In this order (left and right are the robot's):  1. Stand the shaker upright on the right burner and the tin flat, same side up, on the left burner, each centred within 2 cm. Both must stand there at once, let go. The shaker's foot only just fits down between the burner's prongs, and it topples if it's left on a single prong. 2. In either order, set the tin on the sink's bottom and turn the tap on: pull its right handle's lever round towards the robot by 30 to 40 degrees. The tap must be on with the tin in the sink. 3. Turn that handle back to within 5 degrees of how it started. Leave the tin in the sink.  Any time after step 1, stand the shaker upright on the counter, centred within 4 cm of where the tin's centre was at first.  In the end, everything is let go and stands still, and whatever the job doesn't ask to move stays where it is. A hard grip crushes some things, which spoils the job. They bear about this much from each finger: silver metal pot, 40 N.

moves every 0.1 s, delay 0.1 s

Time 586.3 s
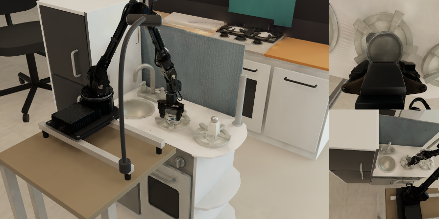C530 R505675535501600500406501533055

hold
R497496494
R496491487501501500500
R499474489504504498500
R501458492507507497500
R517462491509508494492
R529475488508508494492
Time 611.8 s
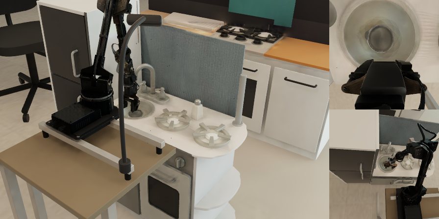C530 R466677559500600498424501565041

R525475510504519498500
R526484508502519499500
R528485510502519499500
R529489508501520500500
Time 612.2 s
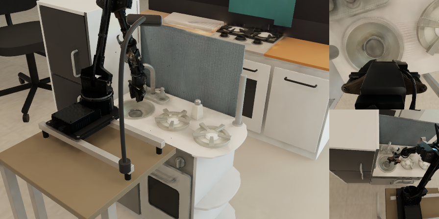C530 R474669561500600499442501581034

R530491507501520500500
R530492508501520500500
R530492508500520499500
R527494510500520500500
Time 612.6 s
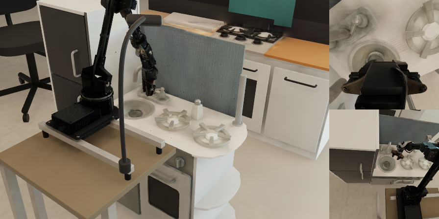C530 R485665566501600501466500594034

R524496511500519500500
R520497513500519500500
R516498515500519500500
R510500520500518500500
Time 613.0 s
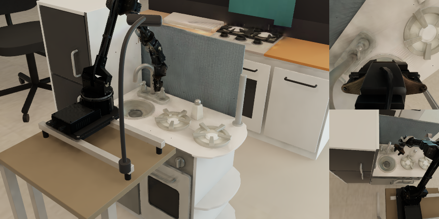C530 R493663572501600501493500600034

R506501523500517500500
R504503524500516500500
R503505523500514500500
R500504517499509500500
